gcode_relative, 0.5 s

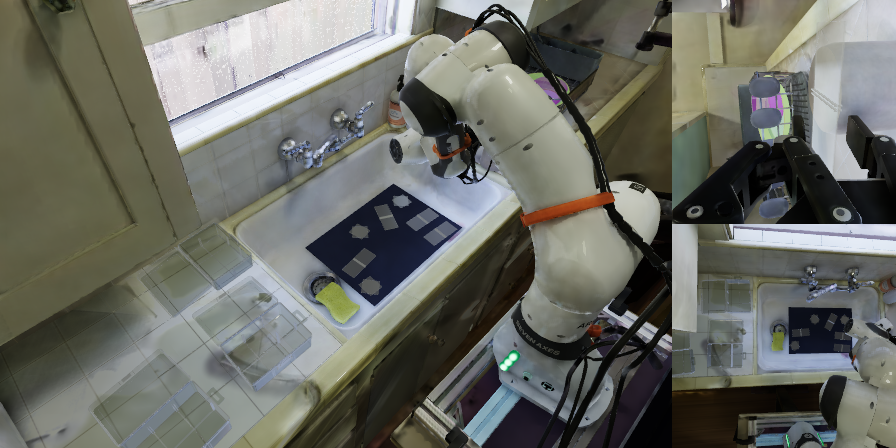R 455 -494 111, -22 -96 -19, 4 19 -98, 37. Camera -49 565 868, 51 -46 -73, -67 -74 0

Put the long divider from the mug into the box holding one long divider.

G91 G1 X0.2 Y0.3 Z-0.3 A0.0 B0.0 C0.0 S36.5
